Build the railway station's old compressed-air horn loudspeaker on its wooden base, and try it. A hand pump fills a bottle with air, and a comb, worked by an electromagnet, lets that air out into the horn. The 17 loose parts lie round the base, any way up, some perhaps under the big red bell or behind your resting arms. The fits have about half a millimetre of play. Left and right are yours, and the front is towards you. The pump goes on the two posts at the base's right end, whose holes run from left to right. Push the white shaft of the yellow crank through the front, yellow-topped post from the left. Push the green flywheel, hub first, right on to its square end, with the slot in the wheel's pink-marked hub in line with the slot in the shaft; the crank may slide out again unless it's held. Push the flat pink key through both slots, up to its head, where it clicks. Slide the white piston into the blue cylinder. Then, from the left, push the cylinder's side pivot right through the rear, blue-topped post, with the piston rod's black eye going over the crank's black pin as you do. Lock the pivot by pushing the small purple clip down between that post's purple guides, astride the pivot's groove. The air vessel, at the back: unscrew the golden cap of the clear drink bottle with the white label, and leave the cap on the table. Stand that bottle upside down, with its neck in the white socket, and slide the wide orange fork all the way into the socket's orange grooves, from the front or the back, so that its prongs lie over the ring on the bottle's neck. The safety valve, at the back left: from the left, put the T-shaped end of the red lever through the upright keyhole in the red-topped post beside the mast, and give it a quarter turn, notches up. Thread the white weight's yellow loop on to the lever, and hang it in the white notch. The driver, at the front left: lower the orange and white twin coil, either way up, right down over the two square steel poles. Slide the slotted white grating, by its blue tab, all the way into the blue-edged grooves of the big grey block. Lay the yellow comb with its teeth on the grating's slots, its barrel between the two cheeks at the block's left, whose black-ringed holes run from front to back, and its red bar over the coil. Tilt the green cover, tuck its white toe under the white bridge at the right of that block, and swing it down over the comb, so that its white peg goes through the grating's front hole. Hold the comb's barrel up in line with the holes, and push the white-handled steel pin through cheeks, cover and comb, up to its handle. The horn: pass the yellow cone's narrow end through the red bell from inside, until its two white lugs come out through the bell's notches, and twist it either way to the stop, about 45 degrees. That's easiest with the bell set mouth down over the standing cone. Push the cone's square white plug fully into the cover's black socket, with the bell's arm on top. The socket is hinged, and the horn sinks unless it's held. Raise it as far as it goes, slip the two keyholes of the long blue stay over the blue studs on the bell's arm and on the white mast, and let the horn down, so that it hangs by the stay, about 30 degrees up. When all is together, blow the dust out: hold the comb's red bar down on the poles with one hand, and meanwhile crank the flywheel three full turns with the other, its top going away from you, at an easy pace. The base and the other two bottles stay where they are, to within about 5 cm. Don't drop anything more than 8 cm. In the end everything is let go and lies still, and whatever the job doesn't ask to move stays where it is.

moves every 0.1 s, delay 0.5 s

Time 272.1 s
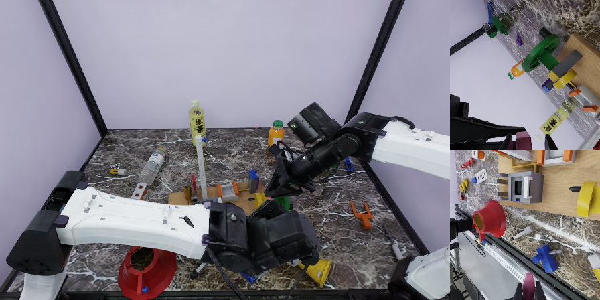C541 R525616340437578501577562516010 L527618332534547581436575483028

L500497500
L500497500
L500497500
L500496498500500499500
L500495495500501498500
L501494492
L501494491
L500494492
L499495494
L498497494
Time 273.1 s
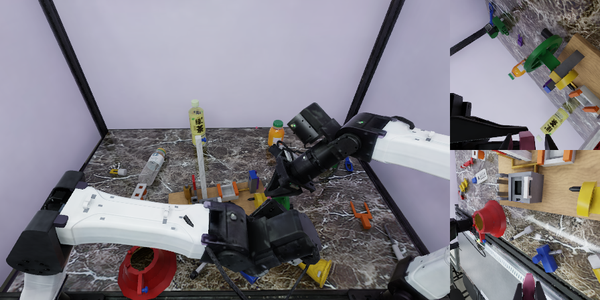C541 R525616340437578501577562516010 L528617332534547581436575483028

L498497494
L498497494
L498497495
L498497496
L497498499
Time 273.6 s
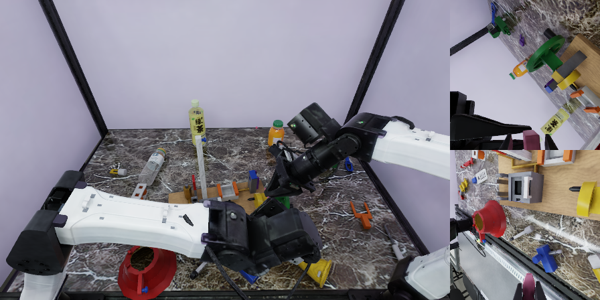C541 R525616340437578501577562516010 L528616332535547581437576483028

L497497501
L497497501
L498497501
L498496501
L499497501
L499498501
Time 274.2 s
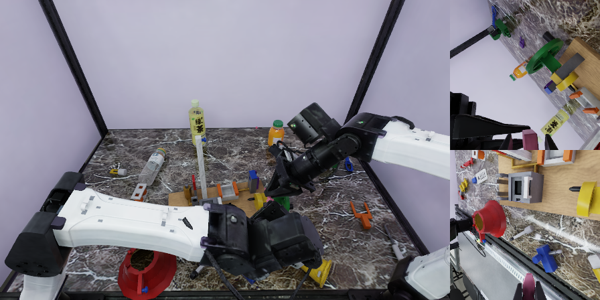C541 R525616340437578501577562516010 L528617330535547581437576484028

hold
hold
hold
L500501501500501500472
L500501501500501500472
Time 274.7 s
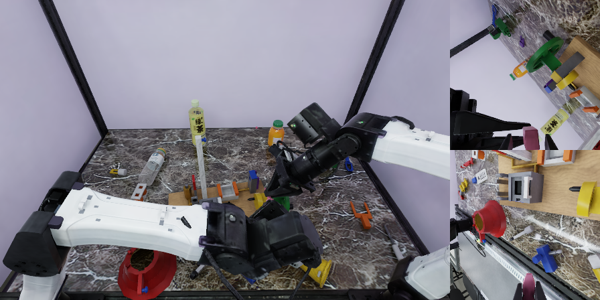C541 R525616340437578501577562516010 L528616330535547581437576483028

L501500500500501500485
L502499499500501498489
L502499499500501499489
L502499500500501499489
L502499500
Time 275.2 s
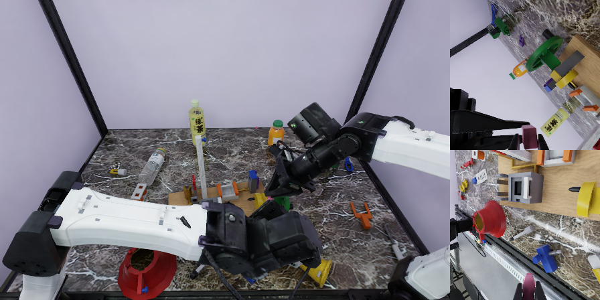C541 R525616340437578501577562516010 L527616331535547581437576483014

L502499500
L502499500
L502499499
L502499499
L502499499
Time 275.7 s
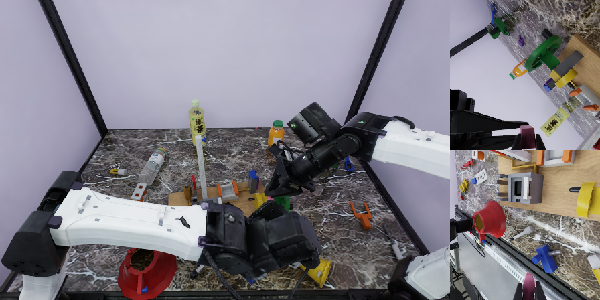C541 R525616340437578501577562516010 L527616331535547581437576484012

L502499500
L502499500
L502499500
L502499499
L502499499
L502499499
L502499500
L502499500
L502499500
R500501500499500500514 L502499499
R500501500499500500514 L502499499
R500500500500500500513 L502499499
L497501501
L495503501
L494504501500499503490
L495504500500499503490
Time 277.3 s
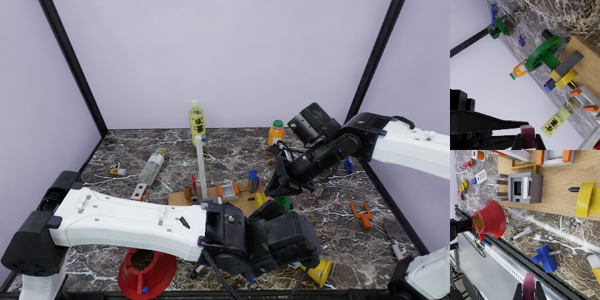C541 R525616340438578501577561516015 L528616330536546581437576484012

L495504500500499503490
R503497501 L495503500
R505494502500501501500 L496502501
R512487501 L498501501
R517479500
R520474500
